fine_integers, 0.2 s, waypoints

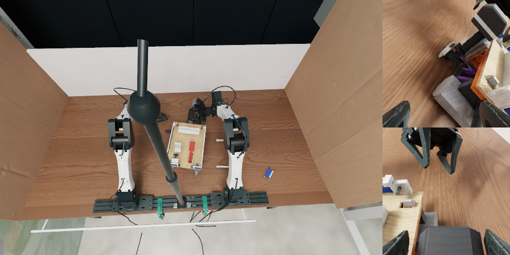R 464 -66 139, 14 91 -39, 98 -17 -6, 66. L 476 90 103, 2 -92 -39, -73 -28 62, 62. Camera -149 -35 1010, 51 -3 -86, -5 -100 0
46434,-6615,13903,-16601,-13412,-10436,6571,47579,9031,10283,18527,-7882,5497,6209

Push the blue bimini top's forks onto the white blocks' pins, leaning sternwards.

46440,-7912,14819,-16513,-13556,-10610,6578,47581,9033,10277,18534,-7872,5480,6160
